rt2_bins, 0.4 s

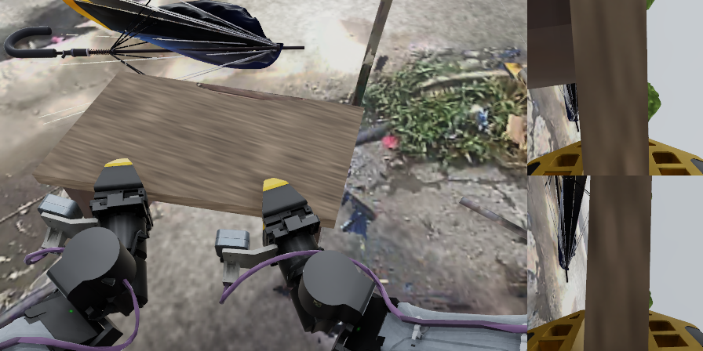R 297 1 218, 93 36 2, -2 -2 100, 25. L 320 211 236, 98 20 0, 2 -12 99, 23. Camera 3 -1 704, 55 2 -83, 1 -100 -2

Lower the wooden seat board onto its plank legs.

0 128 128 118 129 134 129 255 128 128 118 129 134 128 255
